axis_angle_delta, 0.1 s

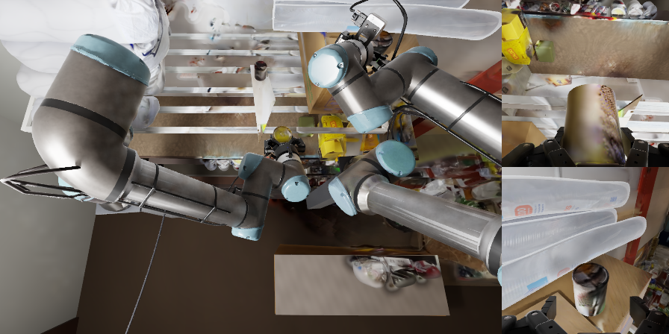R 290 -390 898, 57 -66 -50, -75 -66 1, 88. L 156 -156 626, 78 -2 -63, 2 100 -1, 69. Camera -190 -20 1434, 28 -2 -96, -7 -100 0

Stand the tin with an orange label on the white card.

right position: 0.0 0.0 0.0; gripper: 8.7
left position: 7.3 1.1 4.2; rotation: 0.12 -0.38 0.92 0.9; gripper: 2.8
